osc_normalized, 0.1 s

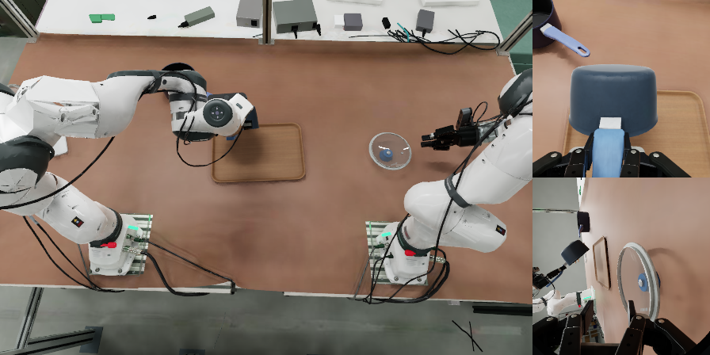R 363 -629 128, 3 93 -36, -9 -36 -93, 45. L 347 97 216, 45 -1 -89, 7 -100 5, 36. Camera -224 -22 1153, 38 0 -93, 2 -100 1

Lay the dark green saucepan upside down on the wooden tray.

[-0.001, -0.006, -0.022, -0.005, -0.007, -0.002, -0.01, -0.006, 0.005, -0.010, 0.006, -0.003, -0.009, 0.99]
